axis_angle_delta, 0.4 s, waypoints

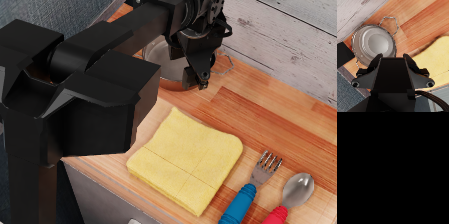R 365 104 64, 8 14 -99, -54 -83 -16, 41. Camera 7 -128 614, 44 32 -84, 59 -81 0

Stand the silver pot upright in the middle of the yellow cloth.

position: 0.1 -0.6 -2.1; rotation: 0.21 -0.13 -0.97 0.9; gripper: 4.0
